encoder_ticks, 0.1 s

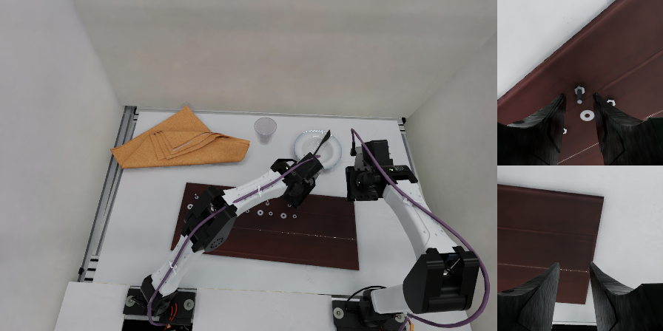R joints 7 85 70 -50 1 2, 318 -266 136, 40 4 -92, 7 -100 -1, 32. L joints -50 133 113 -46 -4 -9, 340 -86 42, 30 -25 -92, -63 -77 0, 33. Camera -102 37 995, 51 3 -86, 5 -100 0
2128,3020,2843,1480,2059,2076,32,1485,3566,3334,1525,2000,1942,33

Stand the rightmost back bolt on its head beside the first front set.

2128,3020,2843,1481,2059,2076,32,1484,3563,3311,1547,1998,1938,32
